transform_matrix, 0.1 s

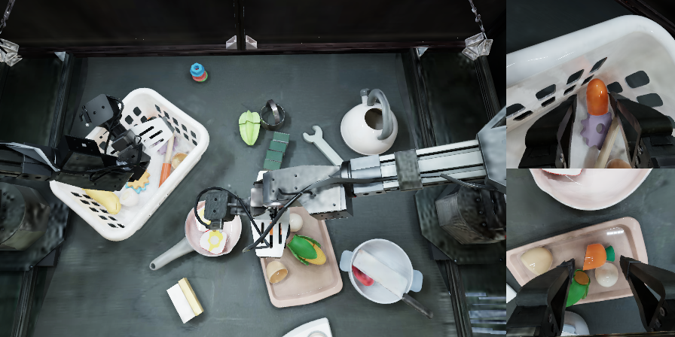R -23 -57 49, -8 0 -100, 100 -6 -8, 52. L 197 204 36, 72 3 -69, 37 -86 35, 37. Camera -111 -20 701, 30 -1 -95, -1 -100 0
right matrix: 0.061 0.995 -0.076 -0.023 0.998 -0.061 0.005 -0.057 0.000 -0.076 -0.997 0.049; gripper: 0.052
left matrix: 0.584 0.374 0.720 0.197 0.511 -0.859 0.032 0.204 0.631 0.349 -0.693 0.036; gripper: 0.037

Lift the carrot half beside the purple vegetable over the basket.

right matrix: 0.070 0.995 -0.075 -0.018 0.998 -0.070 0.007 -0.060 0.002 -0.076 -0.997 0.086; gripper: 0.054
left matrix: 0.592 0.370 0.716 0.203 0.508 -0.861 0.025 0.201 0.626 0.349 -0.697 0.029
